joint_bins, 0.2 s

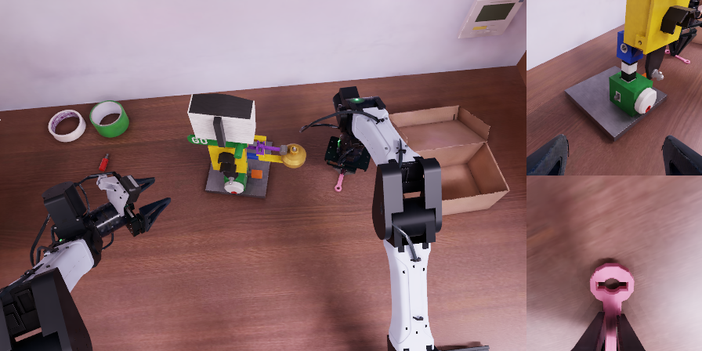R joints 2 140 116 -65 0 26, 471 -229 13, 0 0 -100, -40 -91 0, 9. L joints 16 99 45 15 67 37, 390 206 148, 56 -80 -23, -82 -57 0, 58. Camera -1 1 919, 47 -3 -88, -9 -100 -2

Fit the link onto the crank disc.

128 126 137 116 128 128 0 128 128 128 128 128 128 159
